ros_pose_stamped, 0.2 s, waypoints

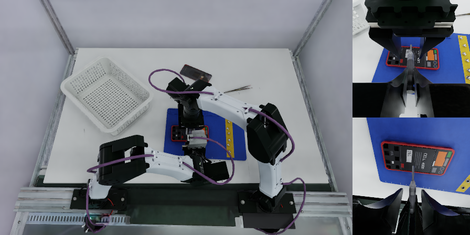R 252 -27 88, 13 1 -99, 7 -100 0, 40. L 212 -32 85, 97 10 -23, 10 -99 1, 14. Camera -157 15 946, 48 1 -88, 2 -100 -1
right_pose: {position: {x: 0.2524, y: -0.0273, z: 0.0884}, orientation: {x: -0.997, y: -0.036, z: -0.066, w: 0.002}}
right_gripper: {position: 0.0404}
left_pose: {position: {x: 0.2123, y: -0.0317, z: 0.0849}, orientation: {x: -0.782, y: -0.041, z: -0.621, w: 0.030}}
left_gripper: {position: 0.0139}

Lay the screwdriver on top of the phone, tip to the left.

right_pose: {position: {x: 0.2492, y: -0.0262, z: 0.0785}, orientation: {x: -0.998, y: -0.040, z: -0.057, w: 0.002}}
right_gripper: {position: 0.0261}
left_pose: {position: {x: 0.2123, y: -0.0317, z: 0.0849}, orientation: {x: -0.781, y: -0.042, z: -0.622, w: 0.030}}
left_gripper: {position: 0.0000}
